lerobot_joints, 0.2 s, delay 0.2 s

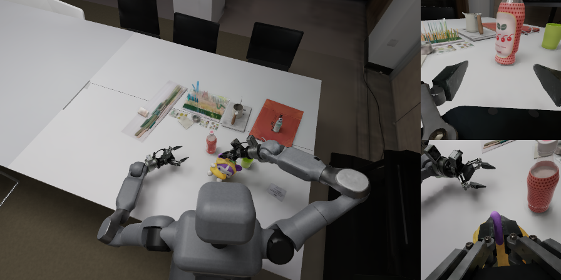R joints -117 -39 77 110 104 -20 -19, 463 0 210, 19 75 -64, 88 -42 -23, 12. L joints 55 -42 -18 -84 -43 -5 52, 534 224 87, 57 -81 -14, -82 -57 0, 87. Camera -130 38 1289, 54 2 -84, 8 -100 2
{"right_j1.pos": -117.0, "right_j2.pos": -39.0, "right_j3.pos": 76.6, "right_j4.pos": 109.6, "right_j5.pos": 104.2, "right_j6.pos": -20.1, "right_j7.pos": -19.2, "right_grip.pos": 14, "left_j1.pos": 54.6, "left_j2.pos": -41.6, "left_j3.pos": -17.9, "left_j4.pos": -84.1, "left_j5.pos": -42.9, "left_j6.pos": -5.2, "left_j7.pos": 52.1, "left_grip.pos": 99}

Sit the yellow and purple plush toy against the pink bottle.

{"right_j1.pos": -118.5, "right_j2.pos": -55.9, "right_j3.pos": 81.0, "right_j4.pos": 100.3, "right_j5.pos": 104.4, "right_j6.pos": -24.7, "right_j7.pos": -20.3, "right_grip.pos": 0, "left_j1.pos": 54.6, "left_j2.pos": -41.6, "left_j3.pos": -17.9, "left_j4.pos": -84.1, "left_j5.pos": -42.9, "left_j6.pos": -5.2, "left_j7.pos": 52.1, "left_grip.pos": 99}
